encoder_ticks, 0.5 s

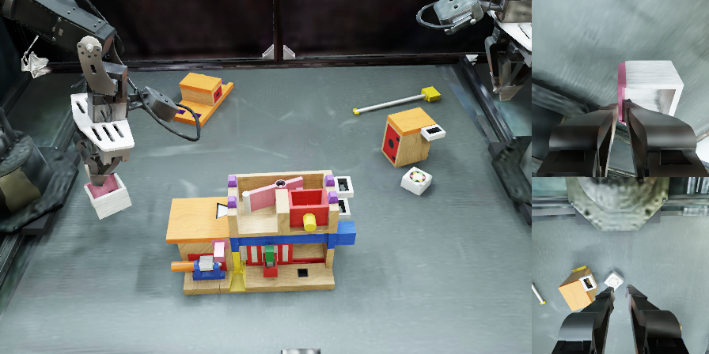R joints -1 -39 38 1 90 1, -3 -311 210, 0 0 -100, -100 1 0, 11. L joints -6 -15 45 -10 72 -36, -57 286 100, -14 21 -97, -84 -55 0, 3. Camera -562 8 586, 72 3 -70, 1 -100 -3
2042,1601,2476,2055,3072,2061,11,1985,1880,2559,1935,2863,1641,3

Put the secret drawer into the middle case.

2042,1601,2476,2055,3072,2061,10,1833,1968,2376,1927,2949,1580,0
